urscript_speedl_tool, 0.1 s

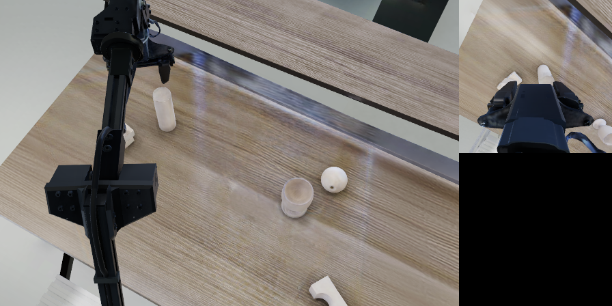R -131 669 500, 0 100 6, 99 -1 14, 55. Camera 810, 0 88 48, 100 0 0

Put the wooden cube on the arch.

speedl(in_tool([-0.036, -0.111, 0.005, 0.01, -0.03, 0.26]), a=5)
rq_move(1)
